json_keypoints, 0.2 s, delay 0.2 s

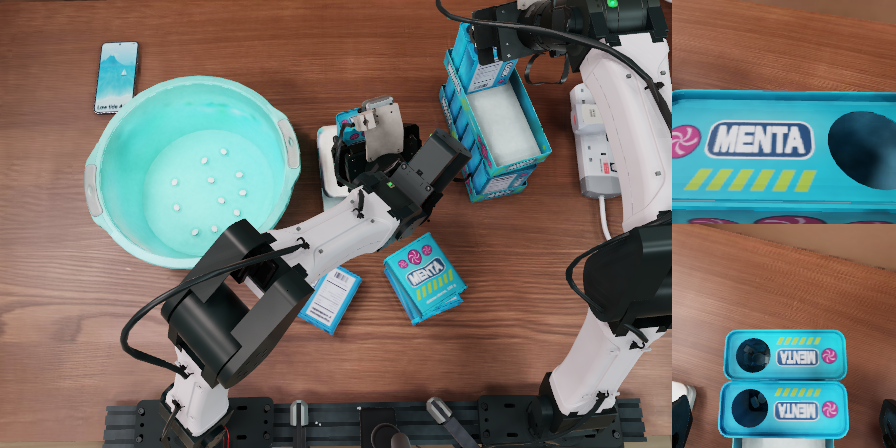R 513 -184 241, 57 17 -80, 27 -96 -1, 88. L 413 8 121, 82 28 -50, 31 -95 -3, 80. Camera 25 43 903, 30 1 -95, -1 -100 -2
{"right": {"points": [444.3, -204.0, 336.8, 498.3, -131.9, 240.9, 527.7, -235.5, 240.1]}, "left": {"points": [314.9, -25.5, 181.5, 428.4, -39.4, 119.6, 397.9, 55.6, 122.9]}}

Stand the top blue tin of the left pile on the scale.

{"right": {"points": [444.3, -204.1, 336.9, 498.3, -131.7, 241.0, 527.8, -235.8, 240.2]}, "left": {"points": [315.4, -26.9, 165.5, 427.2, -14.0, 114.7, 405.6, 40.2, 114.5]}}
